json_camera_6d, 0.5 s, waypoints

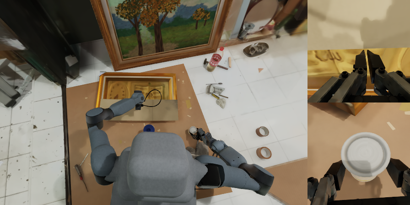R 340 247 1392, -42 -24 87, 79 -57 22, 62. L -130 -34 1472, -4 -2 100, -100 -1 -4, 5. Camera 1446, 0 -37 -93
{"right": {"position": [0.340, 0.247, 1.392], "rotation": [-0.442, -0.785, -0.435, 0.790, -0.570, 0.225], "gripper": 0.062}, "left": {"position": [-0.130, -0.034, 1.472], "rotation": [-0.013, 1.000, 0.018, -0.999, -0.012, -0.036], "gripper": 0.005}}

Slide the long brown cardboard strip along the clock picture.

{"right": {"position": [0.340, 0.247, 1.392], "rotation": [-0.442, -0.785, -0.433, 0.791, -0.569, 0.224], "gripper": 0.021}, "left": {"position": [-0.131, -0.016, 1.471], "rotation": [-0.018, 1.000, 0.001, -0.999, -0.018, -0.037], "gripper": 0.004}}
